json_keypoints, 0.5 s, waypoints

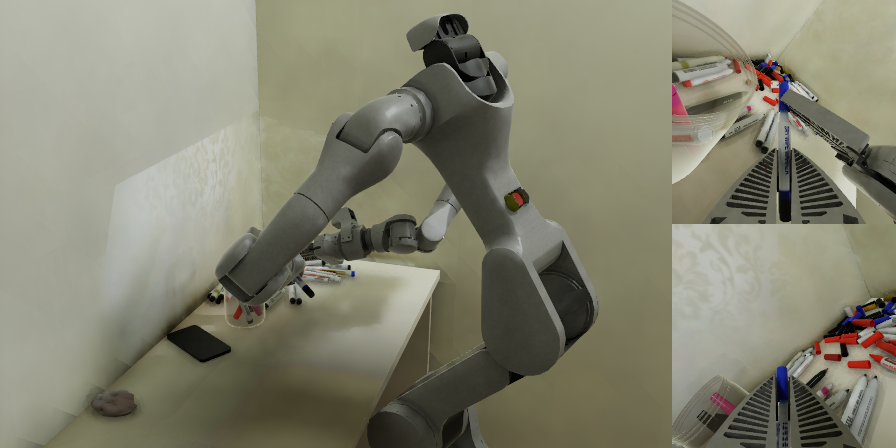R 508 -102 121, 91 26 -32, 1 -80 -60, 14. L 441 -66 94, 37 -76 -53, -42 -65 63, 15. Base. Camera -741 1300 894, 57 -74 -34, -79 -61 0
{"right": {"points": [399.0, -132.5, 160.2, 508.1, -87.9, 131.7, 508.5, -115.5, 111.0]}, "left": {"points": [396.3, 25.2, 157.9, 434.0, -77.3, 105.1, 448.7, -54.3, 82.8]}, "base": [0.0, 0.0, 0.000]}

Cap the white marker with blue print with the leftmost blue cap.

{"right": {"points": [386.2, -128.9, 155.0, 495.6, -90.6, 122.4, 495.8, -106.6, 110.4]}, "left": {"points": [396.9, 25.0, 158.8, 437.7, -72.5, 101.1, 446.0, -59.4, 88.4]}}
